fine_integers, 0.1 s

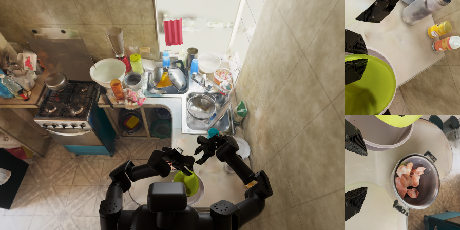R 427 -174 148, -13 56 -82, 99 0 -16, 59. L 314 -138 205, -16 -54 -83, -91 40 -9, 6. Camera -86 -39 1411, 57 2 -82, 1 -100 -1
42672,-17410,14783,-18684,-17867,-4084,5915,31449,-13832,20485,14187,-22304,5377,630

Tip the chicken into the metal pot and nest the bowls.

42665,-17408,14774,-18690,-17857,-4076,6030,31003,-14307,20203,14138,-22135,4815,0
